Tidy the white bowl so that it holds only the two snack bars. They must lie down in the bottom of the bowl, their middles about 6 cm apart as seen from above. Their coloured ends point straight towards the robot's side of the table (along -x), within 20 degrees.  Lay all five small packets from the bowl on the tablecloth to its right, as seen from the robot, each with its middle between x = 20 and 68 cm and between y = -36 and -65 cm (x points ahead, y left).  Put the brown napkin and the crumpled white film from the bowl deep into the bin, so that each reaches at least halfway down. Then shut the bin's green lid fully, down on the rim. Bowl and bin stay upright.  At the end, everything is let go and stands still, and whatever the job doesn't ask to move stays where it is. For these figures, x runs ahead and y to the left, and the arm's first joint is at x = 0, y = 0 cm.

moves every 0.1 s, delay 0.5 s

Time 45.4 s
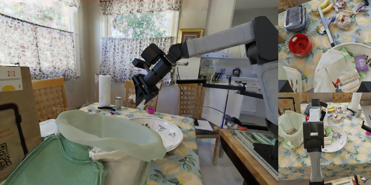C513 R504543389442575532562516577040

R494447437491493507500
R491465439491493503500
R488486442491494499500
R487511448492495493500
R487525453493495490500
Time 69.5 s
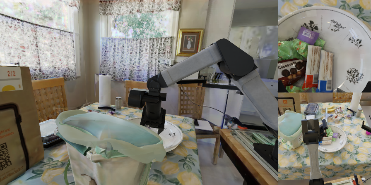C513 R521579392511580559598502480050

hold
hold
hold
R503507509
R506512516501501500500
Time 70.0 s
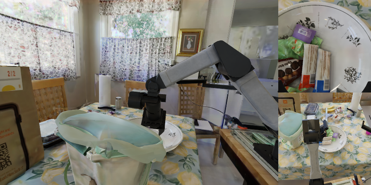C513 R522581392514582555598498479050

R506514517
R508518516
R508519512
R507519510
R505516509
R504514508501498499500
R503514505
R503515502
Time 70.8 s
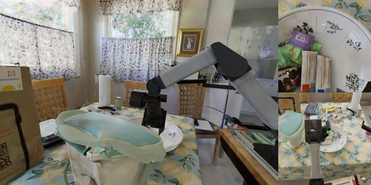C513 R524583397515582555597499475050

R503515501
R504516501
R504514501
R504511501
R504509501
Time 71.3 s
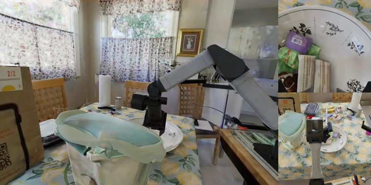C513 R525586400515582555597499475050

R504507501
R505507501
R505507501
R504505501
R501502502
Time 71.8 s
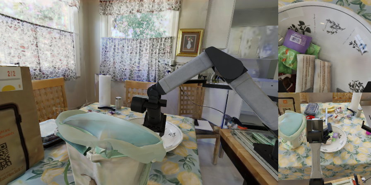C513 R525589400515582555597499475050

hold
hold
hold
hold
hold
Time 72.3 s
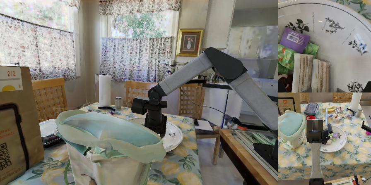C513 R526591400515582555597498476050

R501503500
R501506500
R501509500
R500511500
R500509500
